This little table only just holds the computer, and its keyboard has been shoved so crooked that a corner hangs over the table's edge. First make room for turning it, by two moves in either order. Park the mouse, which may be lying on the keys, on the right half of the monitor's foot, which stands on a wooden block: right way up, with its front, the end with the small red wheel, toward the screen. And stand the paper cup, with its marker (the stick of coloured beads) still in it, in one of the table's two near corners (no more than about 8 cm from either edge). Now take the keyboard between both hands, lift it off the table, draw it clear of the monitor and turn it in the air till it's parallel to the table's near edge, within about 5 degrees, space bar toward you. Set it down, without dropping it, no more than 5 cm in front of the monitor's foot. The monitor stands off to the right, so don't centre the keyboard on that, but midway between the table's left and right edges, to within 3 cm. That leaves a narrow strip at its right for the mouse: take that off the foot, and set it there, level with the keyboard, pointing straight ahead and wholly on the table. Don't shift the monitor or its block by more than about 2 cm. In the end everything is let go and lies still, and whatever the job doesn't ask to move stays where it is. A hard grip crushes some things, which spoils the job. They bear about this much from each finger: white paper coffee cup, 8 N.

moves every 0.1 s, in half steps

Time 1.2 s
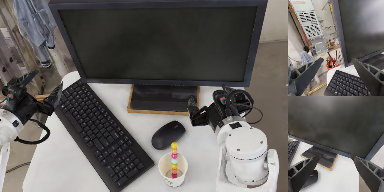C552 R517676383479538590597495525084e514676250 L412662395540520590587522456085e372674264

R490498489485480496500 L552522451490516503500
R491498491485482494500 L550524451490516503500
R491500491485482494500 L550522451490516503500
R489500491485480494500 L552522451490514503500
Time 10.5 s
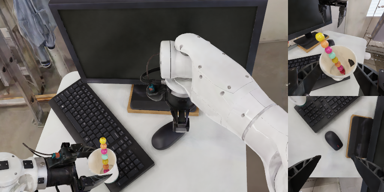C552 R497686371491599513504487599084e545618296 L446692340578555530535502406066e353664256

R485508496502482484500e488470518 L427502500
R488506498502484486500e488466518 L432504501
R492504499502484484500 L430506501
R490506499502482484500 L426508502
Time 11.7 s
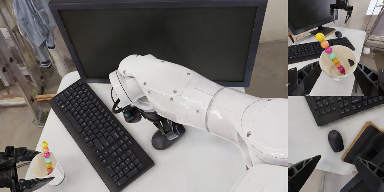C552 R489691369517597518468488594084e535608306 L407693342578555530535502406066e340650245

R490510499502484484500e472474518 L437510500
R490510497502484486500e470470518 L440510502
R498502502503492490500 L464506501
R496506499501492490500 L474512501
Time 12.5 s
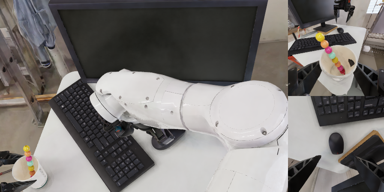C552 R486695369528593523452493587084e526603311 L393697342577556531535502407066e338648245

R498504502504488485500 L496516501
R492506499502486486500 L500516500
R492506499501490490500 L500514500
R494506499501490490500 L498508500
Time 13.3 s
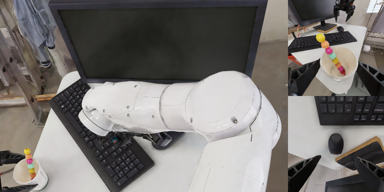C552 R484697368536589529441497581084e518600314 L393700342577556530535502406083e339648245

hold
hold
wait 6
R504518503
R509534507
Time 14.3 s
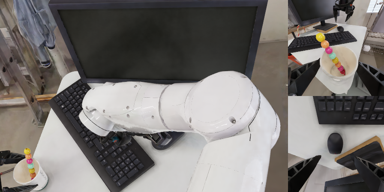C552 R484699370536588530441497581084e518601314 L393700342577556530535502406084e339648245

R513552506
R515558506
R513552504
R510544503
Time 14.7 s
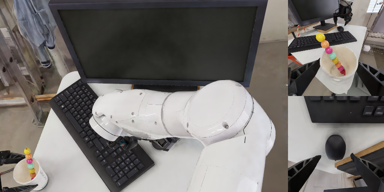C552 R487708371536588530441497581084e517606315 L393700342577556530535502406084e339648245

R506536501
R506532499
R502520500498500500494
R502510498498500500494
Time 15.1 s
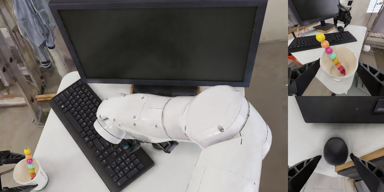C552 R487713372536588529441498581080e517609315 L393700342577556530535502406084e339648245

R500504498500500502487
R500504498500500502487
R502504498500502500487
R500502498500502500487
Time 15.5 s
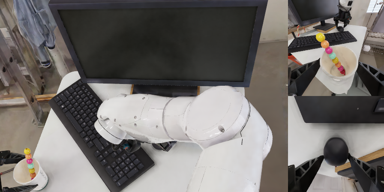C552 R488713372536589529441497581063e517610315 L393700342577556530535502406084e339648245

R500502498500500500487
R500500500500500500487
R498500500500500500494
R500500500500500500494
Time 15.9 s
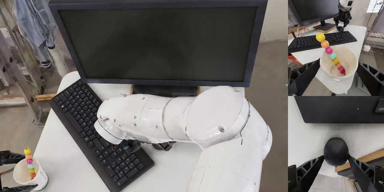C552 R488713372536588529441497581061e517609315 L393700342577556530535502406084e339648245

R499488496500500500494
R499474492500500500504
R499458492
R499450492
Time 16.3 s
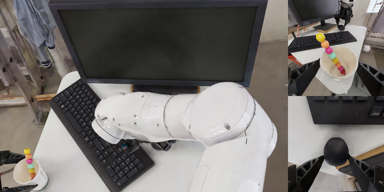C552 R487708369536589529441498581061e518606314 L393700342577556530535502406084e339648245

R499452494
R499458496
R500474500
R500488502
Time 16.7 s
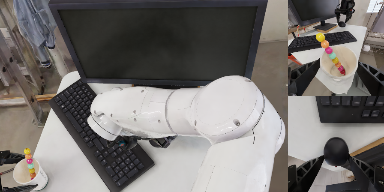C552 R487702368536589529441498581061e520602313 L393700342577556530535502406084e339648245

R502496502
R502496502
R502496502
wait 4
R503500506500492500500 L481486492
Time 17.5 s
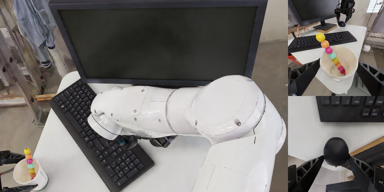C552 R487702369536589530440497580061e521602313 L393699342577556530535502406084e339648245

R506498511500484500500 L464474487
R513498518500476500500 L453460482
R515496522502470500500 L451450480
R514498516502478498500 L464462485
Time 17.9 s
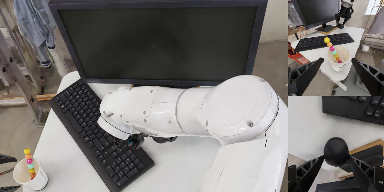C552 R489701372530589536427497569061e524600311 L384692339577555531535502407084e337644241

R512498515500480498500 L483456492498496502500
R511498519500476500500 L495438495496494501500
R515496520502476500500 L497426496496496501500
R515498522502476498500 L503440522494492501500e480474515
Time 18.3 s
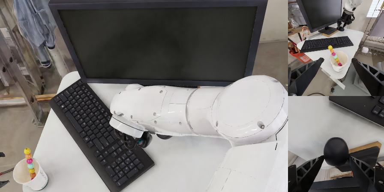C552 R490701376523588541416497555061e528598309 L382680339576556533540499408084e336642240

R515500524500474498500 L512450547492490501500e475476536
R517500524500478500500 L514460547492492503500
R520500528502480500500 L518476556494492501500
R518500530502478498500 L521494566494490501500
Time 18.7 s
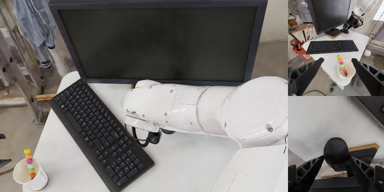C552 R493701381516588544408497539061e531597308 L385674350573559535548494412084e332639248

R520500530502476498500 L519504570492488501500
R515500520502486500500 L514500543494494501500
R517502522500488500500 L512500543494494501500
R514502530500478500500 L514502559492490499500
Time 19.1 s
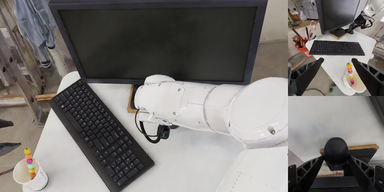C552 R494701386509588546403497525061e532597307 L388675361570561537554489416084e330638259

R521502536502478498500 L518502570492490501500
R517502522502488498500 L512498545496494501500
R513504524500492498500e502514502 L514500545498494500500
R511508535500490500500e497520506 L516510560494490501500
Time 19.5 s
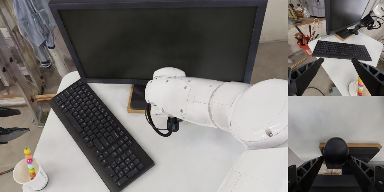C552 R497701392505588548401498514061e532598307 L390677372567563539559486421084e331638269

R512510543502490502500 L521508570492490499500
R507508525500494500500 L514498547496494499500
R505508522 L514502547498494500500
R502510528 L516516558494492501500
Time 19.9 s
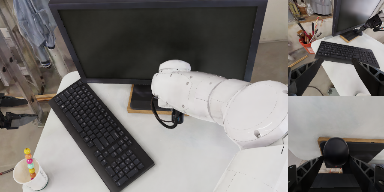C552 R499702398503588548401497511061e530600308 L393679382564565540564483425084e335641280

R502512532 L525516567494492499500
R501508520 L516504544498494498500
R499510510 L516508542498494498500
R497512510 L517524554494492501500
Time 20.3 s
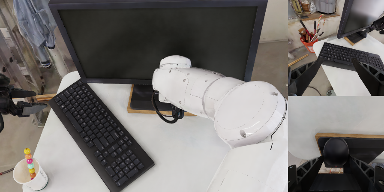C552 R499704402503588548401497511061e528603310 L396683393562567541568480429084e341645289

R500516512 L525526563494492499500e538504559
R499510508 L515512540e519494538
R498506502 L514516541498496500500
R498504500 L517528552496494501500
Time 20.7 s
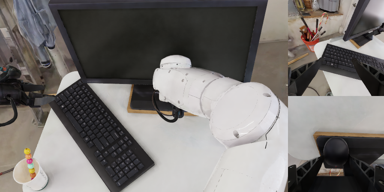C552 R499705403503588548401497511061e526604311 L400688403561568542571478433084e347645298

L526532559496494499500
L515516538
R498500500500498500517 L515516536496496501500
R500500500500498500517 L514524545
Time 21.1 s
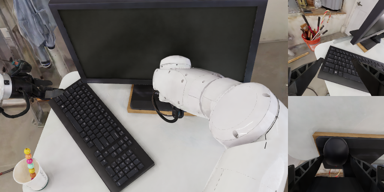C552 R499705403503588548401497511070e526604311 L403693412559569542573477436084e355645306

R500500500500500498511 L520522544498496498500
L513516537
L509512525498498500500
L509510519496498501500
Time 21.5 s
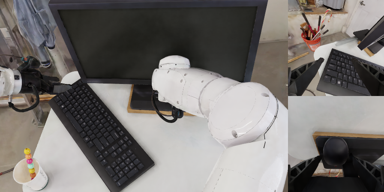C552 R499705403503588548401498511076e526604311 L405697418558570542574476438084e363644313

L507508519
L506506517
L506506513498498498500
L506506511
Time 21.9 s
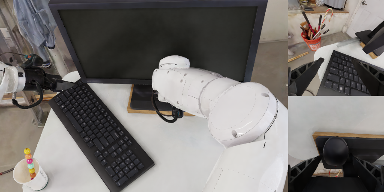C552 R499705403503588548401498511076e526604311 L406699422558570542575475439084e367642317

L506506511
L506506511500498500500
L505504509
L503502504
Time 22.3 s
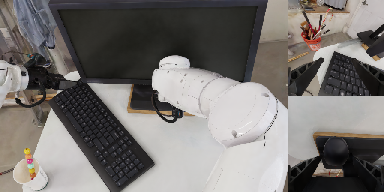C552 R499705403503588548401498511076e526604311 L407700424558570542575475440084e370641319

hold
hold
hold
R498484488
R499466476
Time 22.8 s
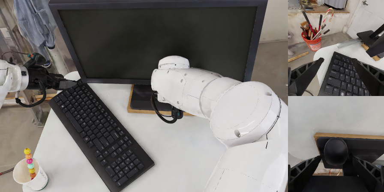C552 R499704402504588548401498511076e527602310 L407700424558570542575475440084e370640319

R493452461500498502500
R487446451498494500500
R476466441494488499487
R469484438492482499487
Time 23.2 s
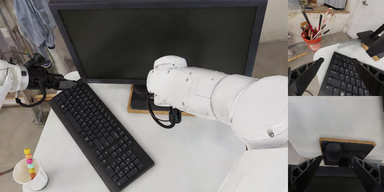C552 R496696391501589545400499505068e533595306 L408700424558570542575475439084e370640319

R474498441492482499492
R474500443492482497486
R469504438492480497487
R470504439492480497493e518500487
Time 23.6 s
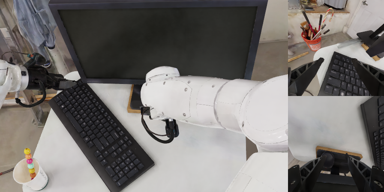C552 R490697379498592539400501491052e535592303 L407700424558570542575475440084e370640319

R469506438490480497487e517504488
R463508436490480499488
R465508438490480499493
R470508441490480497487
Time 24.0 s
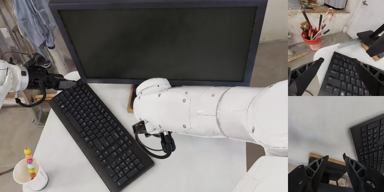C552 R483698366494595532403502477037e537592302 L407700424558570542575475440084e370640319

R468510440490478497488
R468510442492478497493
R466512440490478497488
R465514436489476495488
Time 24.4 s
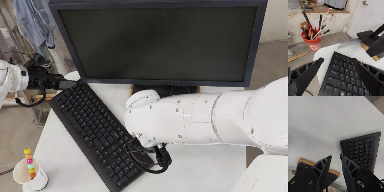C552 R477701354492597523408502462020e536591302 L407700424558570542575475440084e370640319

R468514444490478497494
R471514447490480497483e497512506
R474514453492484497483e497514506
R472512457492486499495
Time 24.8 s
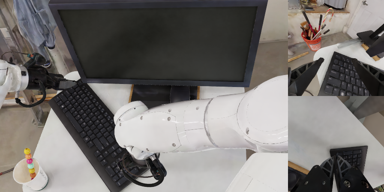C552 R472703344492598516413501450000e535592303 L407700424558570542575475440084e370640319

R479510466494488499500
R482506474496490501500
R485506478496490501500
R487506482496492501500
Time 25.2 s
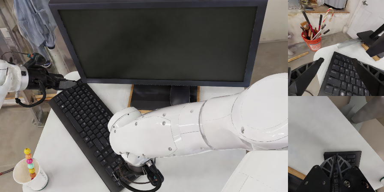C552 R469705339492599513417500445000e533592305 L407700424558570542575475440084e370640319

R488504483498494500500
R490504483498494500500
R490504485498494498500
R490504485496494499500
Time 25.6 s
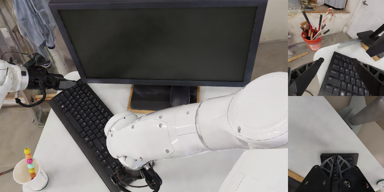C552 R468705337492599511419500442000e532592305 L407700424558570542575475440084e370640319

R490504487
R493502493
R496500497
hold
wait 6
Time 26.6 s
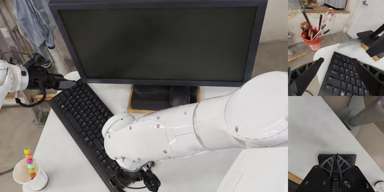C552 R467706336492599510420499441000e532593306 L407700424558570542575475439084e370640319

R498514502 L500518498
R498528502 L499538496
R498536502 L501544494
R498536502 L503538494
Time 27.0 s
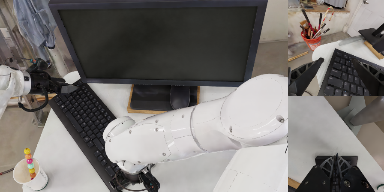C552 R466710336491599510420499441000e530596307 L407706423558570543575475439084e372641319

R500522502 L503520496
R501516504 L502508498
R501518506
R497514508 L503502496
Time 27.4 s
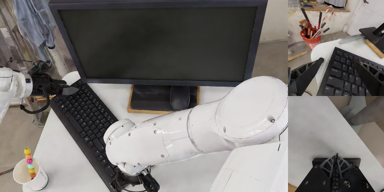C552 R465714337492599510420499441000e529598309 L408707423558570542575475439084e373641319

R495506511 L507502491498502498500
R494502513 L507502489
R492500513 L503502492498502500500
R493500511 L505502489498502500500
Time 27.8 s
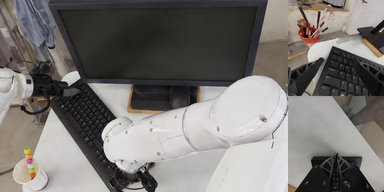C552 R464715338492599509420499440000e527599310 L409707421559570541574473438084e372642318

R493500511 L505502489498502498500
R492498513 L505502491
R492496515 L505502493
R494496513 L505502495
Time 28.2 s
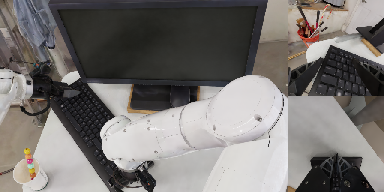C552 R463715339493599508420499440000e526599310 L409707420559570540574473438085e371643317

R494496513 L505502495
R494496513 L505502495
R494496513 L505502495
R496496513 L505502495
